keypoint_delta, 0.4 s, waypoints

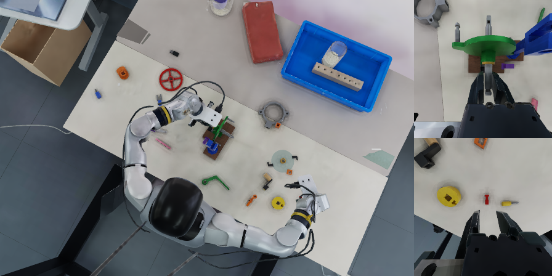R 348 1406 19, 1 100 3, 97 -1 25, 29. L 10 1387 299, 42 88 -24, -52 2 -86, 12. Camera 1468, 0 98 17, 100 0 0

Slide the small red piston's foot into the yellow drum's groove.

R505544500485498503493502505 L500500500506500511494501490
